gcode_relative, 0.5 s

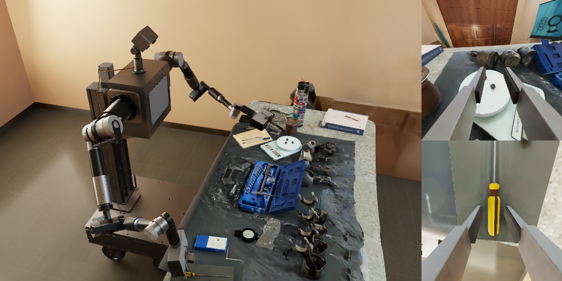R 512 -674 55, 17 5 -99, 23 -97 -1, 29. L 735 356 113, 93 -29 -24, -29 -96 0, 25. Base. Head 0 43. Camera 862 -1538 1304, -23 79 -56, 96 28 0

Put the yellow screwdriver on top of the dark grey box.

T1 G91 G1 X-12.1 Y21.5 Z56.7 A0.4 B0.1 C0.5 S34.4
T2 G91 G1 X0.0 Y0.0 Z0.0 A0.0 B0.0 C0.0 S24.7
